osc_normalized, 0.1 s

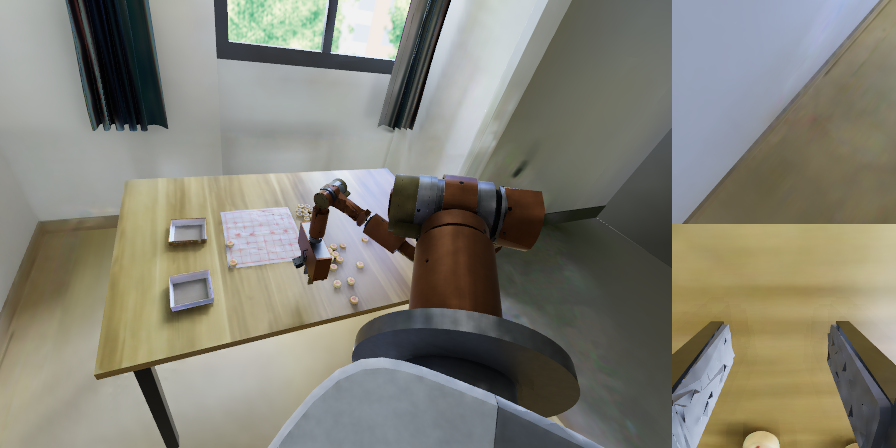R 414 -650 50, 1 0 -100, 75 -67 1, 32. L 611 471 -72, 65 2 -76, 2 -100 -1, 84. Base. Head -62 45. Camera 140 -46 778, 28 -74 -61, -87 -47 17

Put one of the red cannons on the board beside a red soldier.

[-0.187, -0.052, -0.003, 0.000, 0.000, 0.000, 0.25, 0.000, 0.000, 0.000, 0.000, 0.000, 0.000, -0.98, 0.000, 0.000, 0.000, 0.000, 0.000]
